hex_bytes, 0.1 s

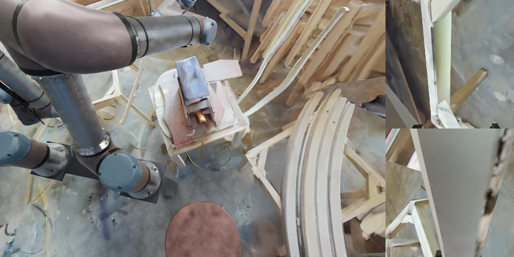R -231 598 765, -58 73 37, 72 67 -20, 27. L -770 752 656, 38 56 74, -68 71 -18, 63. Camera 1264, -9 92 38, 99 10 0

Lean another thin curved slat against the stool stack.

9698637177EE8C68D9FFE72A9257897827CB6BE470
